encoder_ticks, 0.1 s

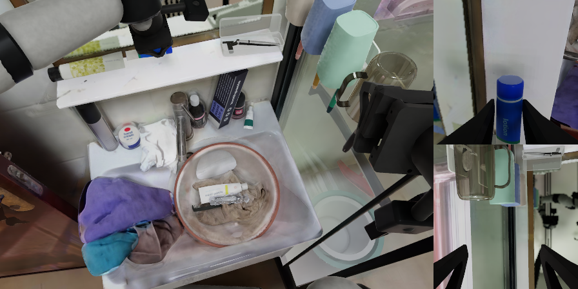R joints 18 79 112 -138 20 -57 -88, 295 -225 699, 91 -2 -42, 3 100 2, 70. L joints -93 26 -72 -77 24 59 -56, 560 102 503, 30 1 -95, -90 -33 -28, 27. Camera 90 -44 954, 48 3 -88, 4 -100 -1
2255,2952,3326,478,2279,1401,1044,70,988,2343,1226,1170,2326,2723,1415,27

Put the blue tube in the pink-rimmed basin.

2252,3030,3300,474,2272,1487,1023,70,971,2375,1223,1085,2384,2763,1427,0
